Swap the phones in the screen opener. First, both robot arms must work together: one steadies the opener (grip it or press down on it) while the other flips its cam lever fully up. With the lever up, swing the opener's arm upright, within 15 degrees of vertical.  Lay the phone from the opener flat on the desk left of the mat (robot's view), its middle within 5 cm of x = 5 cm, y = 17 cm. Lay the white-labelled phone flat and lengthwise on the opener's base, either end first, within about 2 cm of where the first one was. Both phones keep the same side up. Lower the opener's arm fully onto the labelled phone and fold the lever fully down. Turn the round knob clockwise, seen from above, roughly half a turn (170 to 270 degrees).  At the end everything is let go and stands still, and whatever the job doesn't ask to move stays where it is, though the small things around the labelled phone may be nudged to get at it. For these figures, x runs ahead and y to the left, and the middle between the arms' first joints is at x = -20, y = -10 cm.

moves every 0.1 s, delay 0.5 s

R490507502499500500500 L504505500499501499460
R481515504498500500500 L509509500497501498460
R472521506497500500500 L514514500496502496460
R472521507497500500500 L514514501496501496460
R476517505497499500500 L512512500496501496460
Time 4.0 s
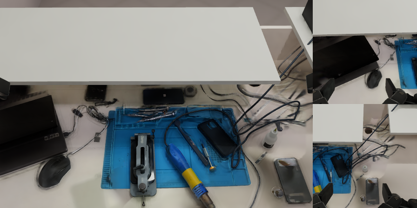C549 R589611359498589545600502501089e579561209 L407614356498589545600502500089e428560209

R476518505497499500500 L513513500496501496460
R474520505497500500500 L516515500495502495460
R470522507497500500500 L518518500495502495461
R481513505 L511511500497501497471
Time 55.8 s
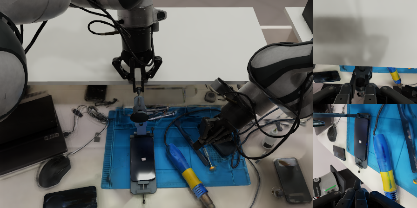C549 R524671359431566470566574511000e618552299 L485647391502594466600500505019e436546310

L502507468519499501490
L502509468519500501490
L502512469519500501490
L502514469520500501490
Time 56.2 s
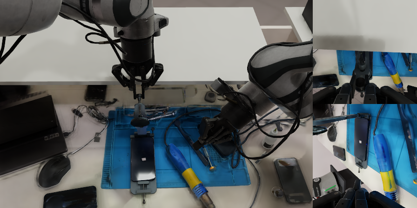C549 R524671359431566470566574511000e618552299 L486648383501599483600500505019e433539295

L502517470516500501490
L502519470512500501490
L501513481506500501490
L501515481501500501490
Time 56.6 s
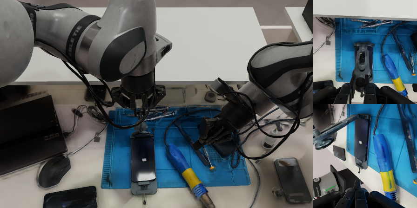C549 R524671359431566470566574511000e618552299 L487651370500599510600500505019e427534275

L502519478498499500490
L503524473497499500490
L503527476497500499490
L503528480496500500490
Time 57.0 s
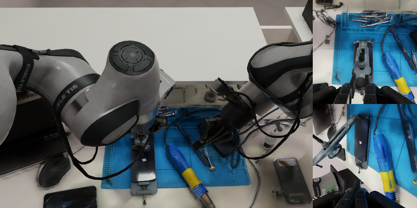C549 R524671359431566470566574511000e618552299 L488657358499596528600500505019e424534263

L503526483496500500490
R491502500501500502500 L503528485495500499490
R482505501502500504500 L503529486495500499490
R484505501501500504500 L502523490496500499490
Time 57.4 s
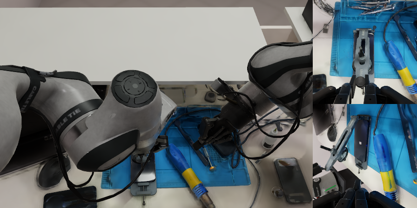C549 R524671359431566470566574511000e618552300 L488665349499597525600500506020e425534262

R485506502501500503500 L502518494497500500490
R483505504502500504500 L502516496497501500490
R475507503502500505500 L502518496497501500490
R475508502502500505500 L502516497497500500490
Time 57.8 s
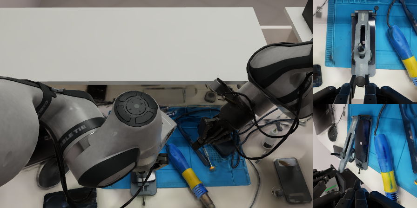C549 R521671359430565470564576512000e619553301 L488677342499598518600500506020e428534268

R487504503501501503500 L502505500
R489503502501501503500 L502502500
R489504501501500503500 L502503500
R486505501501500503500 L502504500499500500490
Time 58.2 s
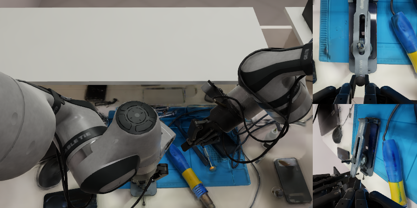C549 R513673360426561471560579514000e621557306 L489684339499599513600500505020e431534275

R489505501 L502504500
R492503500 L502503500
R493503499 L502503500
R494503500 L502503500
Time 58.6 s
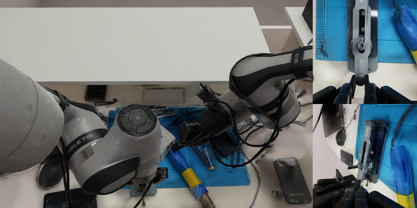C549 R508675360424559472557581515000e622561311 L489686339499599512600500506019e433535279

R495503499 L502503500
R494503499 L502503500
R493504498 L502504500
R494503499 L502504500
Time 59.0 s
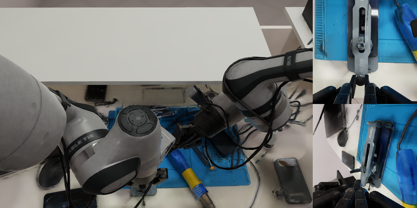C549 R504676360423558472556581515000e621564315 L489687339499599511600500506019e433535280

R498502500 L502504500
L502503500
L502503500
L502503500
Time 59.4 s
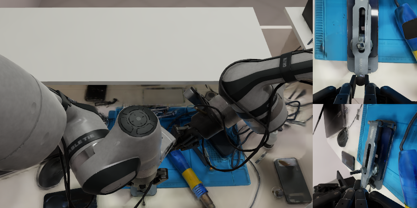C549 R502678359423558472556581515000e621565316 L489687339499599511600501506019e433535280

L502503500
L502503500
L502503500
L502503500
L502503500
L502504500
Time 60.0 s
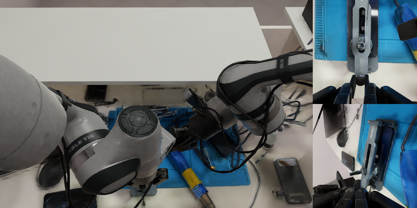C549 R501678359423558473556581515000e621565317 L489687339499599511600501506019e433535280

L502503500
L502503500
L502503500
R491504498500500501500 L502503500
R483509496 L502503500
R478512494 L502503500
R481510495 L502503500
R485506496 L502503500
R487506496 L502503500
R489503496 L502503500
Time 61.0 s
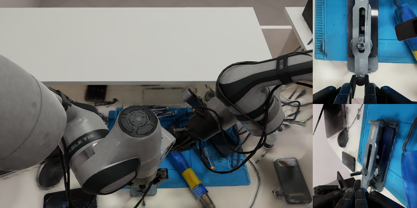C549 R498679358422557473555582515000e620567319 L489687339499599511600501506019e433535280

R492499497 L502503500
R492497498 L502503500
R491497497 L502503500
R490499496 L502503500
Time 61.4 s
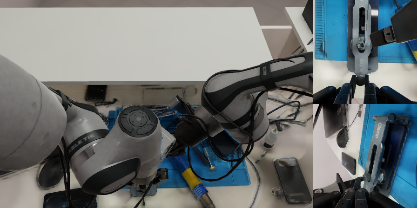C549 R491683356423557473555582515000e618571324 L489687339499599511600501506019e433535280

R490500496 L502503500
R492501497 L502503500
R493502497 L502503500
R494503497 L502503500
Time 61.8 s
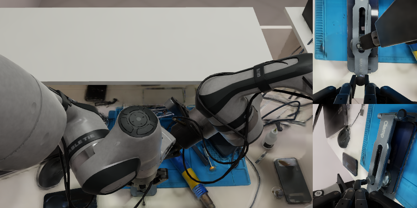C549 R488682355423557473555582515000e616572327 L489687339499599511600501506019e433535280

R494504497 L502503500
R495504498 L502503500
R496504499 L502503500
R498504500 L502503500
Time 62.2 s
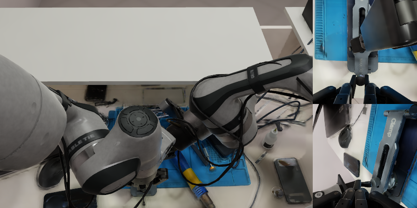C549 R485682354423557473555582515000e614573328 L489687339499599511600501506019e433535280

R499504500 L502503500
R499504500 L502503500
R500505500 L502503500
R500505500 L502503500
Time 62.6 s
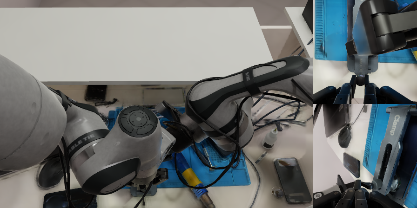C549 R483684353423557473555582515000e614574330 L489687339499599511600501506019e433535280

R501506500 L502503500
R504501501 L502503500
R508496502 L502503500
R522493503 L502503500
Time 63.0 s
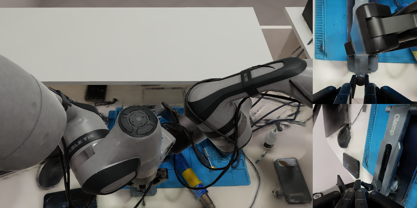C549 R482685353422557473555582515000e613575331 L489687339499599511600501506019e433535280

R533490501 L502503500
R538490498 L502503500
R536490496 L502503500
R530492496 L502503500
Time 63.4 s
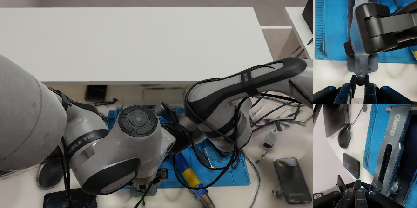C549 R483684353422557473555582515000e615574329 L489687339499599511600501506019e433535280

R530489496 L502503500499506500490
R531486496 L502503500499512500490
R531485496 L501503500499512500490
R530482496 L501503500499519501490
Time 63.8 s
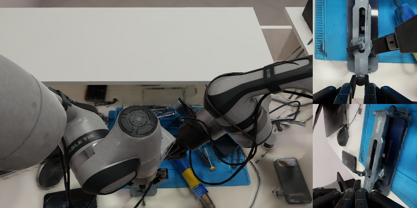C549 R497681354422557473555582515000e621568320 L489687339499599511600501506019e433535280

R528480496 L501503500499526502490
R528479495 L501503500499527503490
R529480495 L500503500499533503490
R526481495 L500503500499537504490
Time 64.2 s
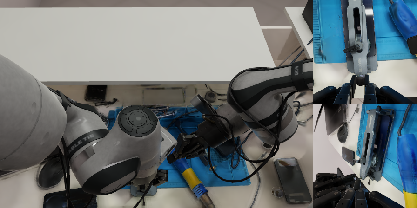C549 R510676353422557473555582515000e626563307 L489687339499599511600501493019e433535280

R523483496 L500503500499532503490
R512492496 L500503500499517502490
R509494497 L500503501500518502490
R510494497 L500503501500526503490
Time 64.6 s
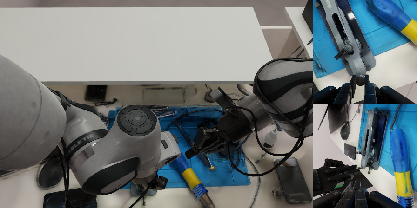C549 R521667352422557473555582515000e628557294 L489687338500599511587506450019e433535280

R514492498 L500503501499525502490
R512493497 L500503501499520502490
R506496497e495495493 L500503501499514501490
R504496498e495495494 L500503501499520502490
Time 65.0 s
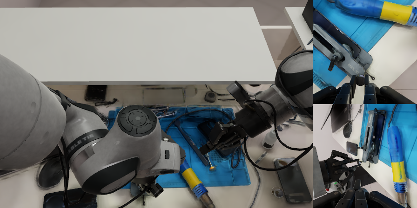C549 R527662351422557473555582515000e629555284 L488687338500599511562509422019e433535280

R506497498 L500503501499529503490
R506496498 L500503501499532503490
R505497498 L500503501499523502490
R503499499 L500503502499531503490
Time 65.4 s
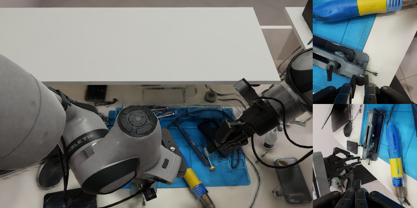C549 R532659351422557473555582515000e629554280 L488687339500599510535510407019e433535280

L500503502499548505490
L500503502499553505490
L501503502499554505490
L501503502499555505490
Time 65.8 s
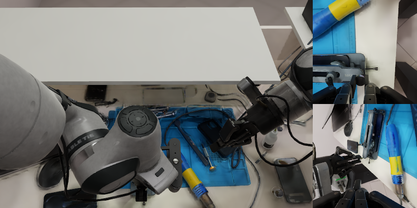C549 R534658351422557473555582515000e628553278 L488687339500600510495510401019e433535280

L501503502499556505490
L502503502500553505490
L502503502500551505490
L502503501499537504490
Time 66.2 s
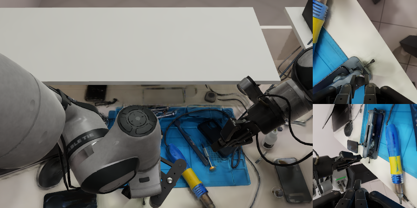C549 R534658351422557473555582515000e628553278 L488687339500600510428506430019e433535280

L502503501499526502490
L501503501499513501490
L501503501
L501503500
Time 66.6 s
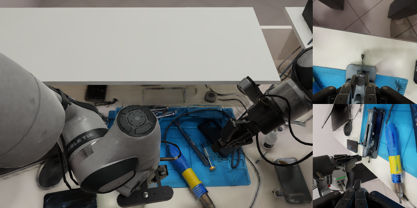C549 R534658350423557473555582515000e628553278 L488687340499599510400499502019e433535281

L501503500
L501503500
L501503500
L501503500
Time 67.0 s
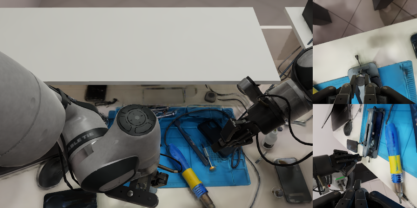C549 R534658350423557473555582515000e628553278 L488687340499600510403497524019e433535281

L501503500
L501503500
L501503500
L501503500
L501503500
L501503500
L501503500500500500530
L501502500500500500530
L501501500500500500540
L502497501500500500535
L501485500500500500540
L500475498500500500535
L497462495500500500535
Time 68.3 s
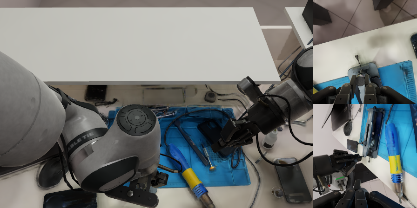C549 R534658350423557473555582515000e628553278 L488688340499600509403497524028e433535281

L493459493500500500526
L489461494500500500517
L486466495500500501508
L487477496
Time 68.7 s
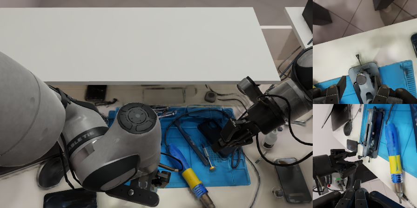C549 R534658350423557473555582515000e628553278 L489683340500600510403497524064e430535277

L490485497
L495495498
L499499499
hold
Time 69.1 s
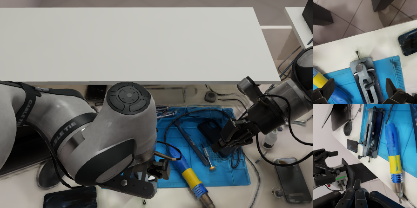C549 R534658350423557473555582515000e628553278 L485667339499599510403497523090e420534262

hold
hold
hold
hold
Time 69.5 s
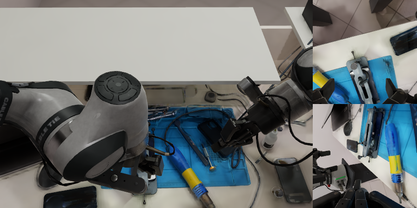C549 R534658350423557473555582515000e628553278 L482664338499599510403497523090e415535257

hold
hold
hold
hold
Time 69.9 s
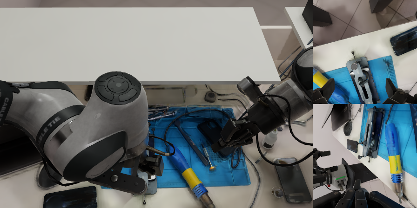C549 R534658350423557473555582515000e628553278 L483664338499600510403497523090e415535257

hold
hold
hold
hold
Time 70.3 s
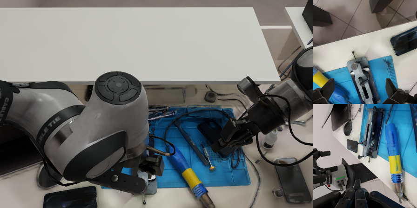C549 R534658350423557473555582515000e628553278 L483664338499600510403497524090e415535257

hold
hold
hold
hold
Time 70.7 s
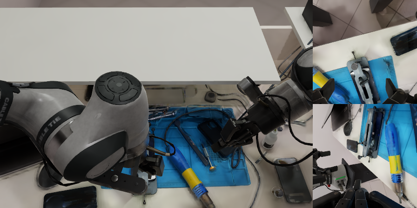C549 R534658350423557473555582515000e628553278 L483664338499600510403497524090e415535257

done
